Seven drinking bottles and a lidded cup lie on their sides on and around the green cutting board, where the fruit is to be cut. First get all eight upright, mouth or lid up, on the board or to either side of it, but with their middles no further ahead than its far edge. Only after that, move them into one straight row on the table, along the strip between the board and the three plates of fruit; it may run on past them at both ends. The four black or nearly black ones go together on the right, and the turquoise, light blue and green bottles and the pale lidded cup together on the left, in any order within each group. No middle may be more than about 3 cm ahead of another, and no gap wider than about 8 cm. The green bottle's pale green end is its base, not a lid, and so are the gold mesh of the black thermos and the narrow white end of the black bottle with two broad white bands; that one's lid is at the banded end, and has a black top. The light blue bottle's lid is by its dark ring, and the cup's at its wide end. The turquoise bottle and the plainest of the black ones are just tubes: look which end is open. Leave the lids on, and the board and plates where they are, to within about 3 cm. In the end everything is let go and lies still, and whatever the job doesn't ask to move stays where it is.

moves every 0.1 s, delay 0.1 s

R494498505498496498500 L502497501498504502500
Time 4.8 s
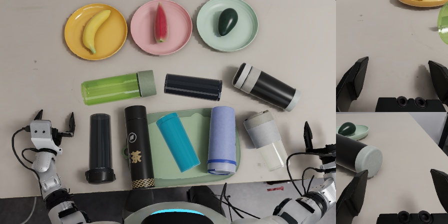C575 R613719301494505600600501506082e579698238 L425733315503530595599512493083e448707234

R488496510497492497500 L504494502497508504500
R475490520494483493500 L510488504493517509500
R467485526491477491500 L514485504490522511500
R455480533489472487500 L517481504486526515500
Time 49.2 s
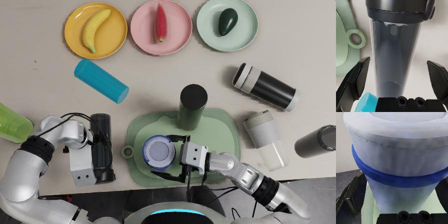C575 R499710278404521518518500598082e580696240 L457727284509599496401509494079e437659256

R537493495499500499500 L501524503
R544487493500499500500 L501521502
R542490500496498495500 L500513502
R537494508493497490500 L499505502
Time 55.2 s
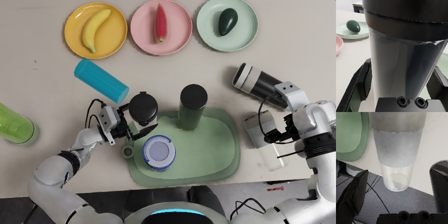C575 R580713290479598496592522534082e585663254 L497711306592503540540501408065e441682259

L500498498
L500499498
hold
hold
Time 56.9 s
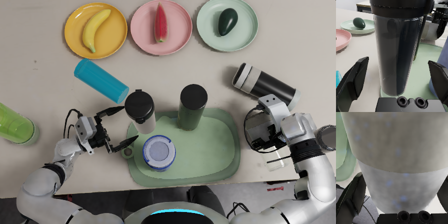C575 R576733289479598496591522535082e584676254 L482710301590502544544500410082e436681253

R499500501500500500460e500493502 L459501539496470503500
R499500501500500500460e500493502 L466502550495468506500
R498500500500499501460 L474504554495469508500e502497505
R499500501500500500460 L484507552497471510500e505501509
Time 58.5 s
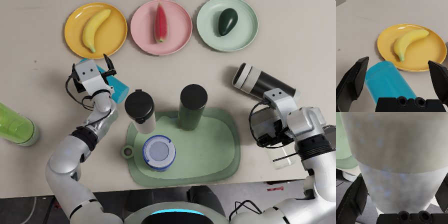C575 R576721289480598496591521535076e585667254 L450713346459533585590498544082e450682268

L494504491487477471500
L505503486486482467500
L512503483486486465500e501510497
L516505480489493463500
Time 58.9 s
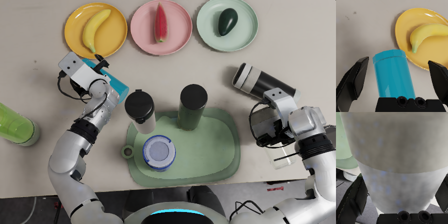C575 R576722289479598495591521535076e585666254 L448717341457563565570479568082e451684268

L520505481493498462500
L513501484501502464500
L510500486506504466500
L503495491509503475500
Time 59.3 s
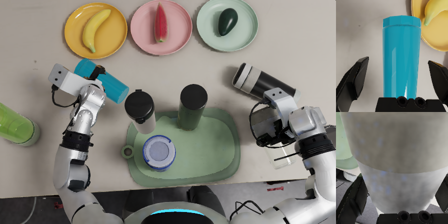C575 R576722289479598495591521535076e585665254 L452723332487580558554456572082e450692262

Re500493500 L503491496510503482500
Re500493500 L501490500507502492500
L503493501504502497500
R500503497 L504495502502502500500
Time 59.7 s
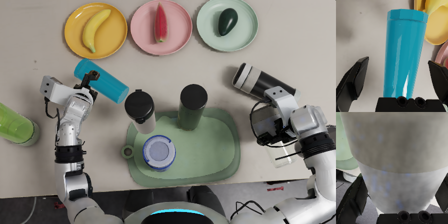C575 R576721289479598496591521535076e584664254 L451721331500577564546443568082e450697258

L505497502
L505497501
L505497501
L504497501
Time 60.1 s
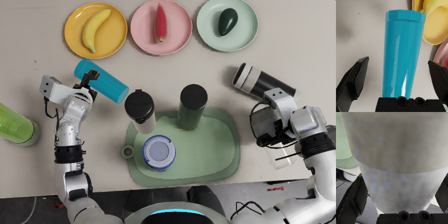C575 R576722289479598495591521535076e584664254 L452721331501576565547443567082e450697258

L503499501
L502500500
hold
hold
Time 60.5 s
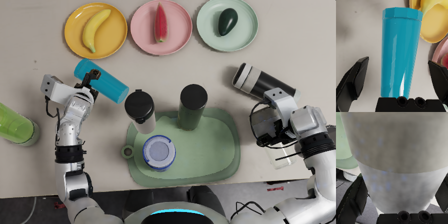C575 R576722289479598495591521535076e584664254 L453720332501576565548442566082e450697258

hold
hold
R496499504504498504490
R491498507508496507490
R481496514515491513490
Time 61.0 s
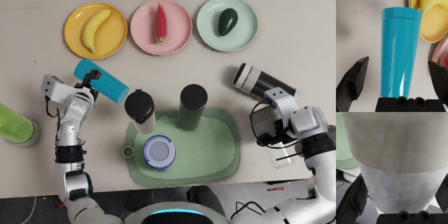C575 R576721290476597499591522536076e585664253 L453720332501576565548442566082e450697258

R473494519520488518490
R467490523526486521490
R462486525530485522490
R460482524532485522490
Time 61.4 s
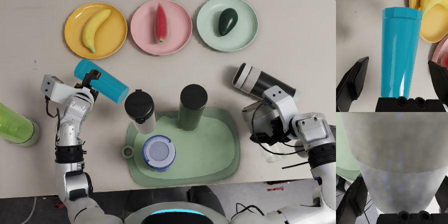C575 R570721295459590515581528551076e587665248 L453721331501576565548442566082e450697258

R459479524532486522490
R461477521532488521490
R463476518532490521490
R466478513531492521490
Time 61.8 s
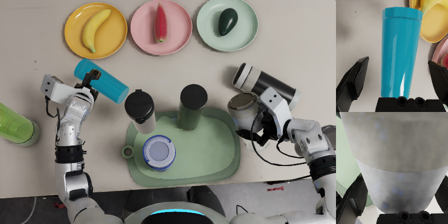C575 R557717301434566537564524573076e589669243 L453721331501576565548442567082e450697258

R467478511531494521490
R470480506530496521490
R473481503530497522490
R478485499529500520490
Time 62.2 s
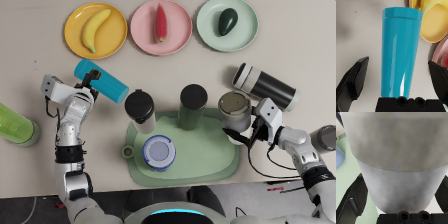C575 R547713303420534549556514582076e589677240 L453721331501576565548442567082e450697258

R483487498528502518490
R490493497522503513490
R492498497517503510490
R497506497510502506490
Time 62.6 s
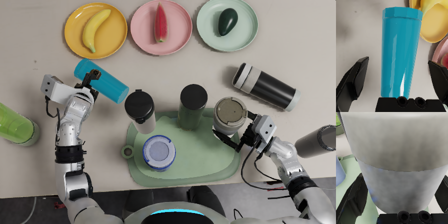C575 R542712302418508556557504582076e586686238 L453721331501576565548442567082e450697258

R497511497506501504490
R499508498503501502490
R499503497
R498500496
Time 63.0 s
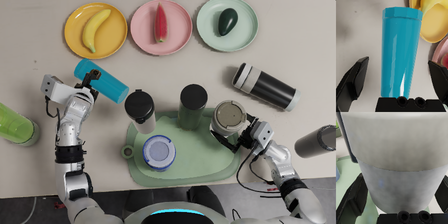C575 R542715302419502558558501581076e583692238 L453721331501576565548442567082e450697258

R498500496
R498500496
R498500496
R498500497
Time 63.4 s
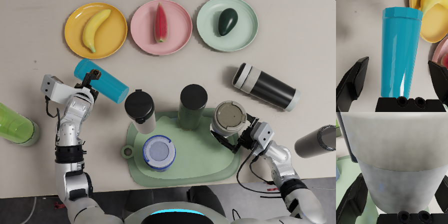C575 R542715302419501559559500581076e583692238 L453721331501576565548442567082e450697258

R498500498
R498500499
hold
hold
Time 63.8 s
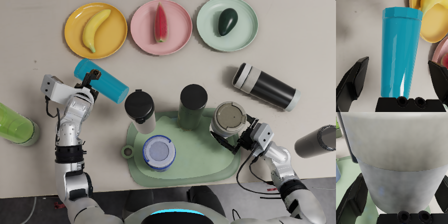C575 R541715302419501558558501581076e583692238 L453721331501576565548442567082e450697258

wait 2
R500500500500500500514 L501507508
R500500500500500500507 L503513515
R500500500500500500506 L502520520
L501524520
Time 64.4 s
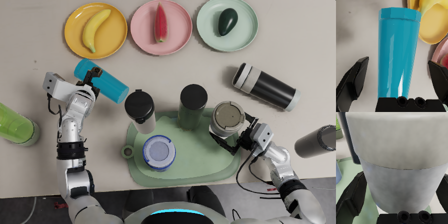C575 R541714301419500558558500581081e583692237 L454723336502575566547442566082e452696261

R510502494 L500524518e517494517
R519502487 L499524515e517493517
R531501480 L499517509499501501485
R536499477500500498500 L496510504499500502485
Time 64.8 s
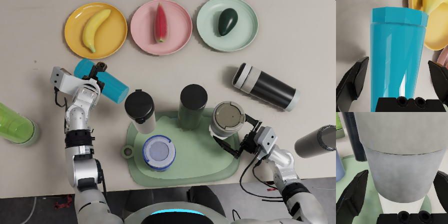C575 R545715298418500558558501582081e584691235 L454730341502576565547442566079e456694266

R530499482498500494500 L500505503500501501491
R522500489495500491500 L502502503
R512502494491499483500 L502502502500501500460
R509504496487499477500 L502502501500501500460
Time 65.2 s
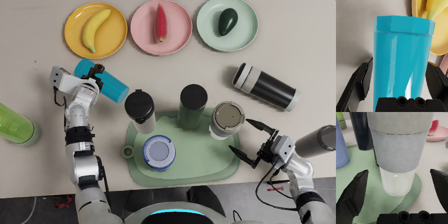C575 R555714293419511557558499582081e588682232 L453732342501575566547442566065e457693267

R509506498485498469500 L502502500499501501460
R510507500486497465500 L502501500499501501460
R517506508488497463500 L502501500499501501460
R522507513489498463500 L502501500
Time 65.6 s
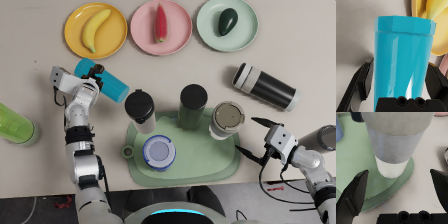C575 R558714293427545551553491584081e591669233 L453732342501575566547442566064e457693267

R530504523491502466500 L502489496
R536502529491504469500 L502477493
R537500534491508472500 L502467493
R538499537490511472500 L500461496504500498490
